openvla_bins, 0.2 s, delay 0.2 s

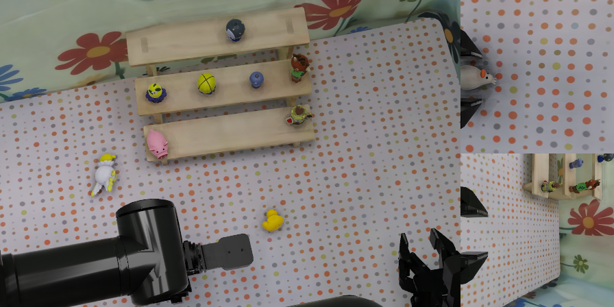R 292 136 1036, -13 -64 76, 99 -16 3, 40. L -94 209 1160, 0 27 96, 20 94 -26, 44. Camera 1196, 0 -25 -97

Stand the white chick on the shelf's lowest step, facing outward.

114 130 130 120 123 139 96 128 127 123 128 129 128 107
